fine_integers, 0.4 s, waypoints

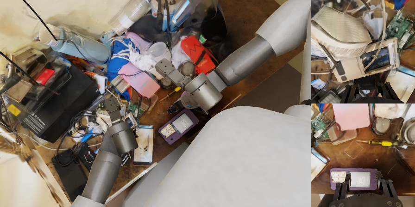R 251 -214 103, 25 -3 -97, -12 -99 0, 51. L 322 -18 15, 18 -9 -98, -46 -89 0, 33. Camera 133 38 940, 20 -23 -95, -76 -65 0
25144,-21444,10264,30911,-1836,4032,5081,32245,-1783,1506,29898,-7311,3056,3252

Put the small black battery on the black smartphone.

25143,-21450,10265,30911,-1839,4031,4970,31541,-1714,1958,29898,-7311,3055,2692
